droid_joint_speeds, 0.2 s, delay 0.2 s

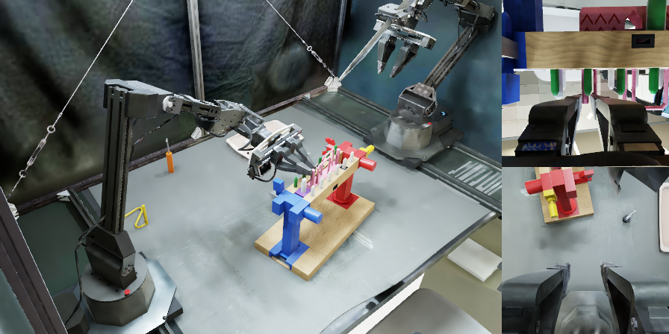R joints -1 -52 28 1 85 0, -2 -293 308, -1 46 -89, 100 0 -1, 28. L joints 19 19 13 -74 87 -57, -83 44 208, -95 -19 -26, 20 -98 1, 7. Camera -573 586 755, 63 -49 -60, -62 -79 0

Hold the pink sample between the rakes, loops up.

[-0.15, 0.50, -0.50, -0.03, 0.11, -0.16, 0.29, 0.00, 0.00, 0.00, 0.00, 0.00, 0.00, 1.00]
